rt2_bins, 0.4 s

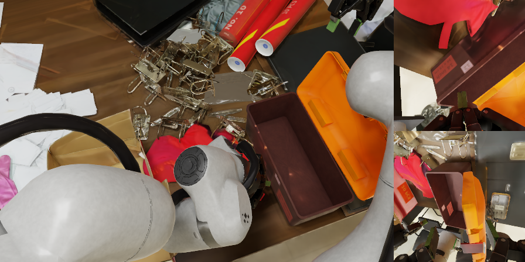R 570 -578 348, -30 41 -86, -5 -91 -41, 77. L 299 -269 199, 2 -56 -83, 82 -46 33, 0. Camera 73 -13 1049, 44 -15 -89, -33 -94 0

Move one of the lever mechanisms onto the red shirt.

0 132 170 112 117 125 114 30 127 163 154 138 118 117 254
